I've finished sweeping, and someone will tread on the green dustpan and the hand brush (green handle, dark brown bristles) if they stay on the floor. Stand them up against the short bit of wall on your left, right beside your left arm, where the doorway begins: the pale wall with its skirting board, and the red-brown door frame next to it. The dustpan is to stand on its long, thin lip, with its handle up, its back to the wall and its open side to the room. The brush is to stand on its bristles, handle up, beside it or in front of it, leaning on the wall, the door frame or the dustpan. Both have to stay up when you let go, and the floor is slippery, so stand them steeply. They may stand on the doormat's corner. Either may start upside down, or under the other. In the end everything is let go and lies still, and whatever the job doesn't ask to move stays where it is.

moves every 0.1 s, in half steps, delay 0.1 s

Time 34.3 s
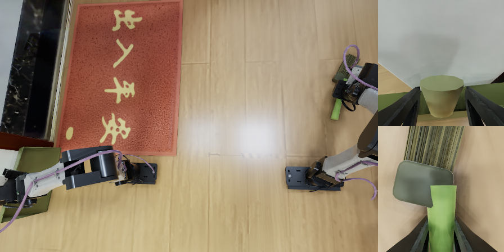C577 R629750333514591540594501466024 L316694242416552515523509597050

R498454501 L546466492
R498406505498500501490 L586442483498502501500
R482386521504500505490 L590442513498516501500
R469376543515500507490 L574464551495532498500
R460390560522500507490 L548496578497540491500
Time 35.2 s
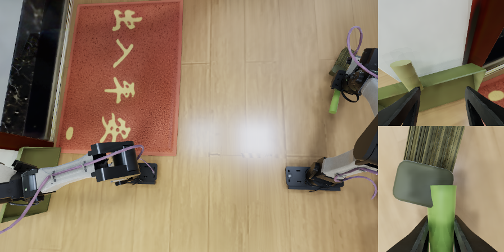C577 R618735337505594535593508465024 L331686254420552531543513589050

R436438581528502519490 L528496588494546502500
R443442577527500516490 L526496576494542502500
R434442580528500517490 L532494580495544504500
R429442578527500520490 L535492583496546506500
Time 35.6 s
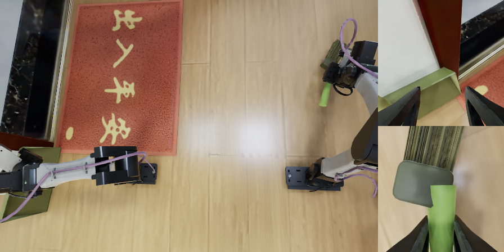C577 R610733343498592538592517465024 L334687265427552544559515579050

R437444572526500518490 L534490575496540506500
R430440575525500521490 L539490575496542506500
R425438573525500523490 L546492577496544506500
R431440568525500521490 L543492569498542505500
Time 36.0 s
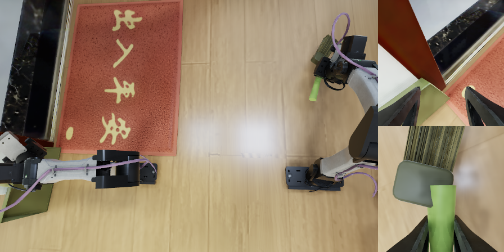C577 R600731348491591540590525464024 L338686277436552557573518566050

R422438565524498523490 L548492572498544507500
R418438567524500525490 L552490572498546507500
R429438562523498521490 L550490565498540507500
R420438560522498524490 L556492565500542506500
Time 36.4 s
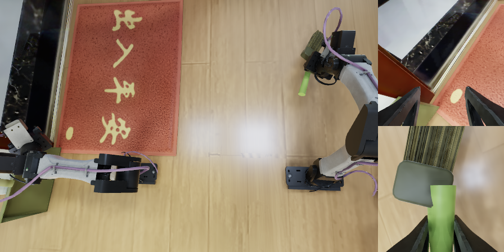C577 R591729352484590541587532464024 L343686286446552566583521552050

R415434559522498524490 L560490565500546506500
R427438555521498522490 L555492556500540506500
R417436552520496525490 L562494558500544506500
R412434550519498527490 L569492560500546506500
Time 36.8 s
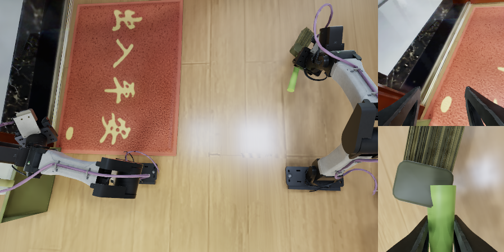C577 R579726355476588541584541463024 L350686296458550576591525533050

R422436548519498523490 L564492551502540506500
R412434543518496525490 L570490551504542505500
R406434541518496525490 L574488549505546507500
R421436540517496523490 L570492545504542505500
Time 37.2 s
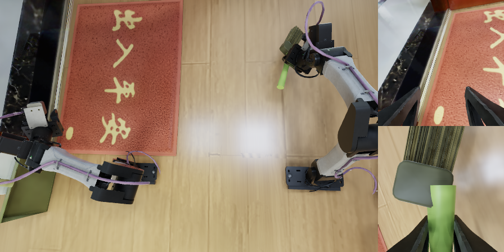C577 R569724357469586541580547462024 L359685305472549583595528515050

R411434537516494526490 L575494542504544505500
R406432535515496529490 L582492542504546505500
R417434535515496524490 L575492536504540505500
R408432528514494527490 L581492534506544504500
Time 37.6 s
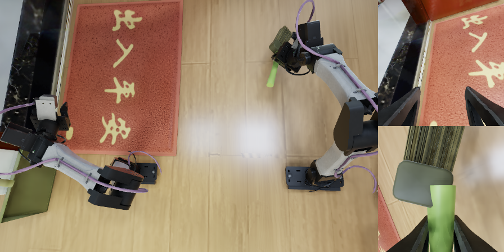C577 R559722358462584539576552461024 L367685311486548587595531498050

R403430525513494529490 L586490532506546504500
R420434525513496525490 L576492525505540502500
R410432523514494527490 L581492523505542502500
R404430518512494527490 L587490523508544504500
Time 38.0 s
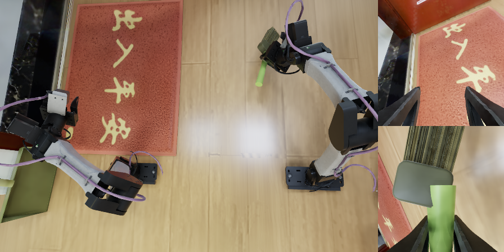C577 R547720357455582536572557460024 L378684317502546589592535480050

R418432520513494525490 L577488518508540504500
R408430517512492527490 L584488514510542503500
R404428512510492528490 L590490512510546503500
R418432513512494526490 L583490510507540502500
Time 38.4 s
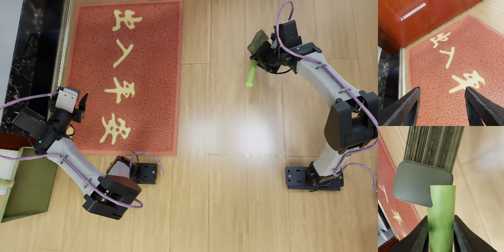C577 R538718356449580533568560458024 L387683320515544588586539466050

R408430506508492527490 L587490504508542499500
R403428504507492530490 L592490500509544501500
R416430510510494526490 L580490498508540499500
R410428499508492527490 L587490493510542498500
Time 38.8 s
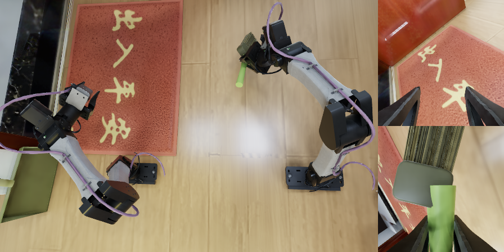C577 R528716354444578528564563456024 L399682322531542585576543451050

R404428495506492528490 L591490492510546498500
R417428501508492527490 L582490491508540497500
R410428493506490528490 L586490483509542497500
R408428487504490528490 L589488480511544496500
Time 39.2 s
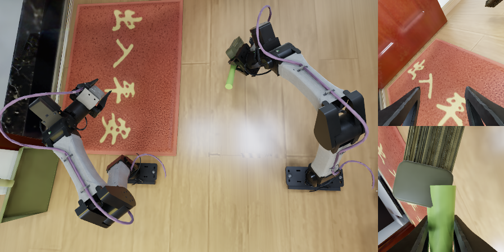C577 R518714350438575523561564454024 L410681323546540579565547439050

R419430494506492528490 L578488480509540497500
R412428486504490528490 L582488474511542496500
R408426481502490529490 L587488470511546494500
R420428491505492526490 L575488472509538495500
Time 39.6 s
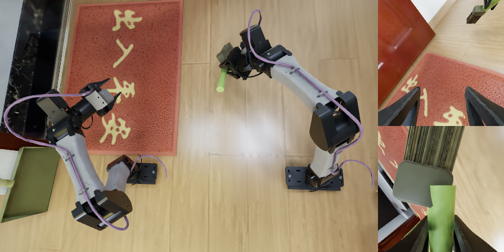C577 R509712346434573518558564450024 L421680322559537572551551431050

R414426481503490526490 L577488465508540493500
R412426475502490527490 L581486459511544494500
R425430483503490526490 L570488464508538493500
R419428472502488527490 L571484457510540492500
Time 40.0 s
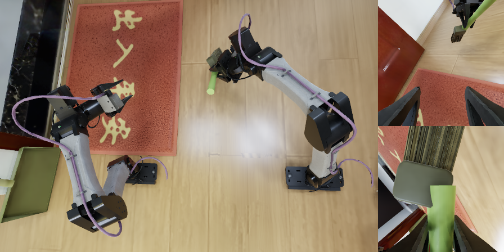C577 R498709341430570511556564447024 L434679318574533559535556425050

R415426467500488528490 L576482451511544490500
R428428478503490526490 L566484454509538490500
R420426468500488528490 L566482448510540488500
R418424462497488527490 L568482443510542488500
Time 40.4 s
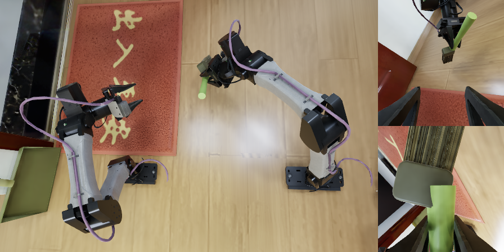C577 R490708335427568505554563444024 L442677314583530548522561424050

R428426473501490525490 L560486448507538489500
R424426462499488526490 L559486440507540489500
R425426458497488527490 L556486439508540486500
R432430466499490526490 L551484443506538487500
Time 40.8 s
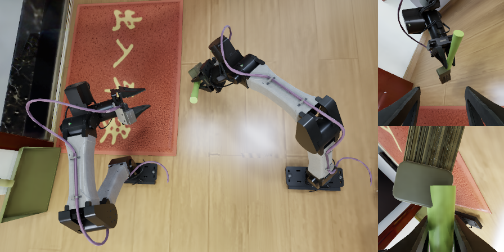C577 R483705329424565499553560440024 L452675307591526532508566425050

R434430465499488526490 L535486455502526489500
R441430468501490525490 L520490467498516490500
R443428474503490525490 L514490474497512491500
R447428477505490524490 L512492474497512491500
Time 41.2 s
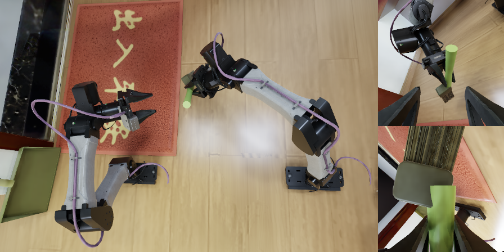C577 R478705323423564493553557438024 L455674304594524525503568427050

R450428480506490523490 L511494477495510491500
R456432484506490523490 L511494479495510491500
R460436485506490523490 L509494479495510491500
R460438485506490521490 L509494479495510491500
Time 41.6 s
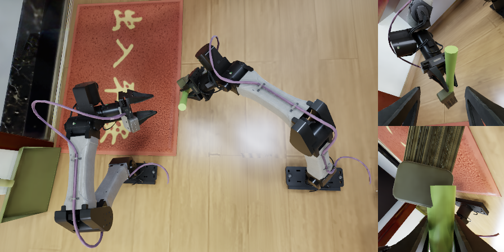C577 R474703320422562490553556436024 L456674303594523524501569428050

R460438483506490523490 L509494479495510491500
R460436483508490523490 L509494479492508490500
R463436486508490523490 L507496485493506492500
R467436493510492522490 L506496487493506494500
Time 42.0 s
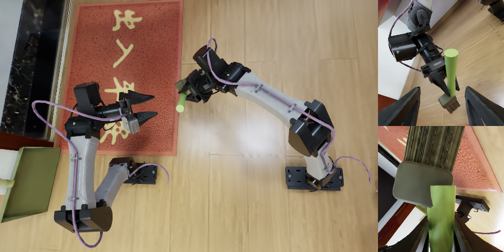C577 R472703318422562488553554435024 L457673302595522522501569428050

R470436498513492523490 L504498488493504494500
R472438500513492523490 L504498488493504494500
R472438500513492523490 L503500490494504496500
R471438498513492523490 L502502493495502498500
